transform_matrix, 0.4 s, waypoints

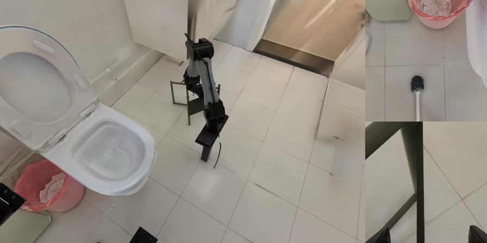R 158 -619 219, -48 -52 -70, -83 53 18, 52. L 273 355 681, 46 1 -89, -1 -100 -2, 98. Camera -123 174 1166, 29 -47 -84, -85 -52 0
right matrix: -0.278 -0.830 -0.484 0.158 -0.671 0.529 -0.520 -0.619 0.688 0.180 -0.703 0.219; gripper: 0.052
left matrix: 0.890 -0.011 0.455 0.273 -0.018 -1.000 0.011 0.355 0.455 -0.019 -0.890 0.681; gripper: 0.098

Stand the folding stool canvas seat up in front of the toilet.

right matrix: -0.277 -0.832 -0.480 0.158 -0.670 0.526 -0.524 -0.621 0.689 0.177 -0.703 0.218
left matrix: 0.890 -0.011 0.456 0.273 -0.018 -1.000 0.011 0.355 0.455 -0.018 -0.890 0.681
